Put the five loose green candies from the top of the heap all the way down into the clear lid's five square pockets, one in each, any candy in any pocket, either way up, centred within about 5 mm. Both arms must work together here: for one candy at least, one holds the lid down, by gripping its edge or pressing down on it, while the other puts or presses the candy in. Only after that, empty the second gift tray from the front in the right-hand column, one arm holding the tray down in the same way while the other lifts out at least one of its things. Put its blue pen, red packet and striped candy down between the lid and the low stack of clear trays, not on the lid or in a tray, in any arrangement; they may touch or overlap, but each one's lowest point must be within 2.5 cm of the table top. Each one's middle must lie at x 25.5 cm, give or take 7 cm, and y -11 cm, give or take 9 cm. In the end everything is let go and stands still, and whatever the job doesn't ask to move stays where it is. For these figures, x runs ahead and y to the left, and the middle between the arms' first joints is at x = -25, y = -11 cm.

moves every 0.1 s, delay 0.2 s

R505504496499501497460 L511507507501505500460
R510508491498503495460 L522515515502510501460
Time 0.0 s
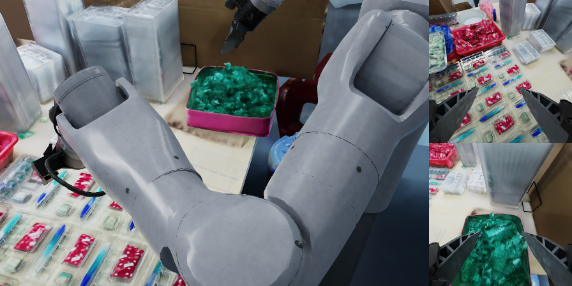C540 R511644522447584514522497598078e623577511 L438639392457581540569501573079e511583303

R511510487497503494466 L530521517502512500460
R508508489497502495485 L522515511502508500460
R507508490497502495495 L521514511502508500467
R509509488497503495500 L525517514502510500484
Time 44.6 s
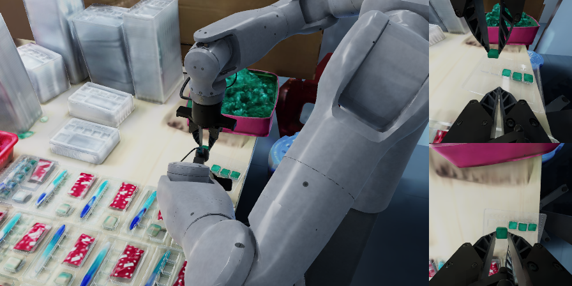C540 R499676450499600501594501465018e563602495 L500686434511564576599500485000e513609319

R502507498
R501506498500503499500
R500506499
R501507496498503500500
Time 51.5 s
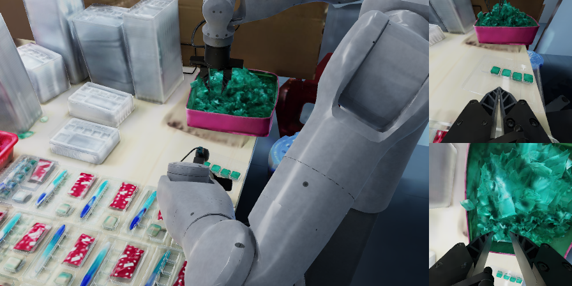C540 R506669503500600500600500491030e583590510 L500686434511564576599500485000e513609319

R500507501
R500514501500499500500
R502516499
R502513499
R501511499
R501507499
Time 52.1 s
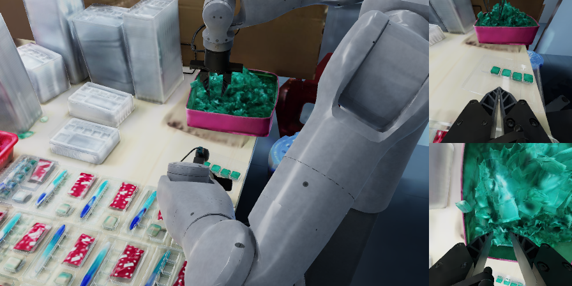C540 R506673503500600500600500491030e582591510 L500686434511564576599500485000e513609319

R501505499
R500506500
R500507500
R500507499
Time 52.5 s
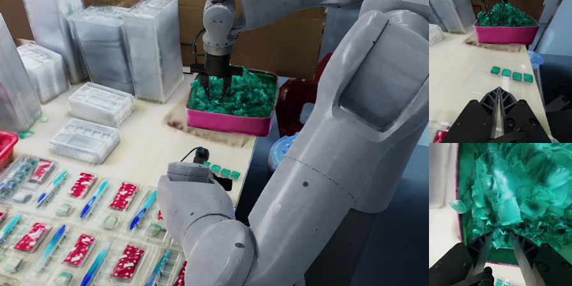C540 R506675503500600500600500491030e582592509 L500686434511564576599500485000e513609319

R500507499
R501506499
R501503499
hold
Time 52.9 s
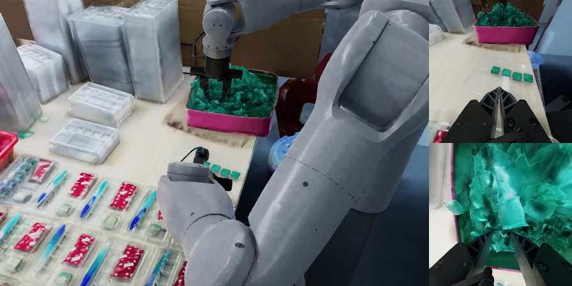C540 R506678503500600500600500491030e582593509 L500686434511564576599500485000e513609319

hold
hold
R500501500500499500481
R500501500500499500481
R500501500500500500489
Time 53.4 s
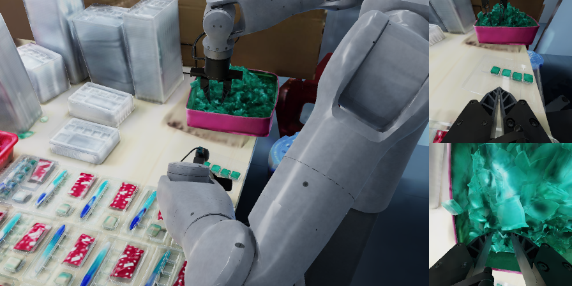C540 R506678503500600500600500492027e582593509 L500686434511564576599500485000e513609319

R500500500500500500494
R500500500500500500494
R500500500500500500494
R500500500500500500504
hold
R499480498
R499460496
R492467483
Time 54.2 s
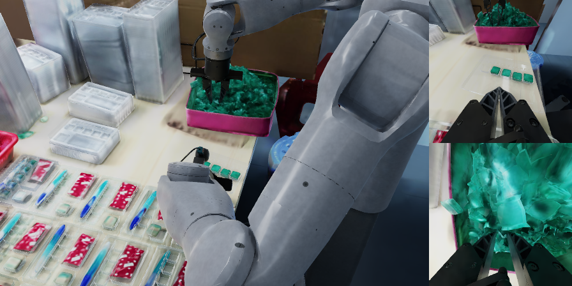C540 R506678503500600500600500492018e582593509 L500686434511564576599500485000e513609319

R489486472
R490498462
R493498474
R493498474499500500500
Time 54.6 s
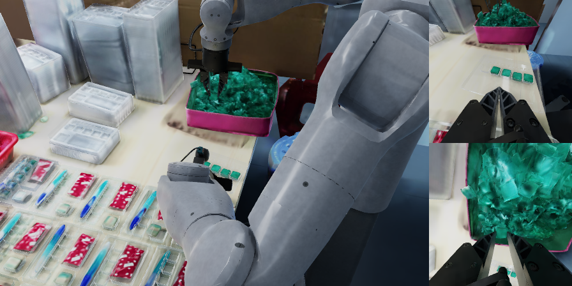C540 R504669495500600501600500491018e580591509 L500686434511564576599500485000e513609319

R492499469
R490499461
R493499473
R493499474
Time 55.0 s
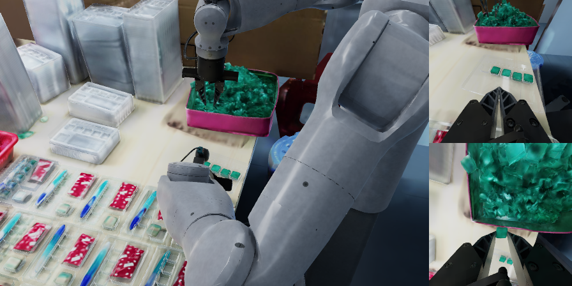C540 R502668484500600500599500490018e576592507 L500686434511564576599500485000e513609319

R492499469
R490499461
R493498473
R493498474500500501500e484496493
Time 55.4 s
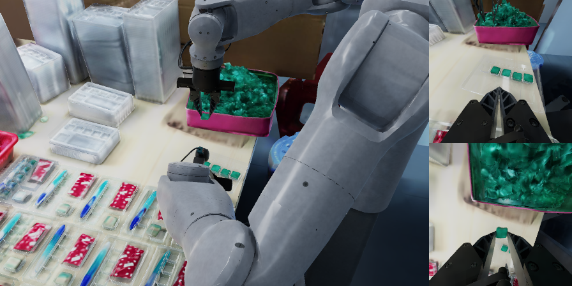C540 R499669473500600500599500490018e570594504 L500686434511564576599500485000e513609319

R491499469e481496490
R490498463
R492498474
R495507482500504500500
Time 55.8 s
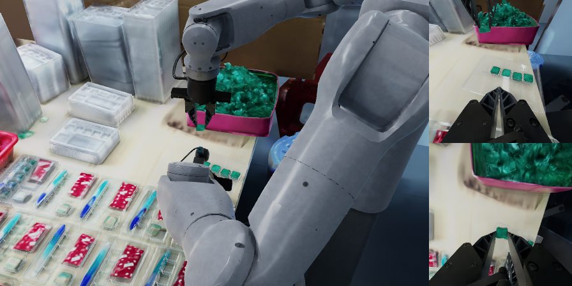C540 R496669461500600500599500489018e564594500 L500686434511564576599500485000e513609319

R495514485500509500500
R497517484499508499500
R499515490500507499500
R500513496500507500500
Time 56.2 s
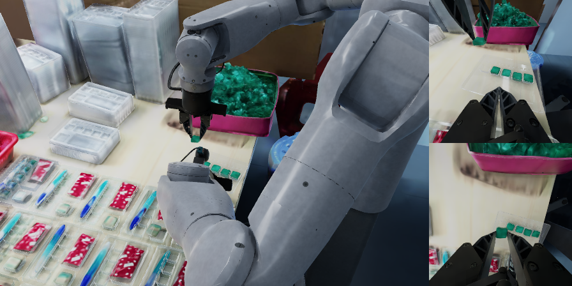C540 R494672454500600500598500482018e559597496 L500686434511564576599500485000e513609319

R500511499500506500500
R501509500499505500500
R500507499500504500500
R501506499500503500500
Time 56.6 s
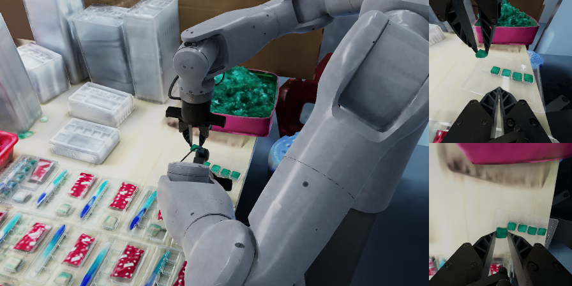C540 R494677452500600500596500473018e559600493 L500686434511564576599500485000e513609319

R500506499500503500500
R500506500500503500500
R500506500500503500500
R500503499
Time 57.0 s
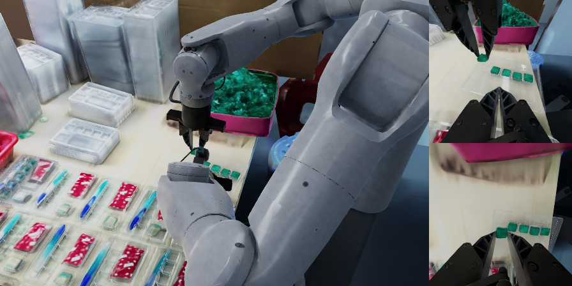C540 R494679452500600501595500468018e559602492 L500686434511564576599500485000e513609319

hold
hold
hold
hold
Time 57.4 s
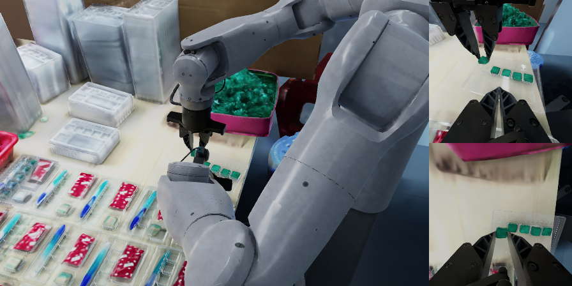C540 R494681452500600501594500467018e559603491 L500686434511564576599500485000e513609319

R499505501499495500500
R500509501499491500500
R501510501500492500500
R501507500500494500500
R501505500
R501505500
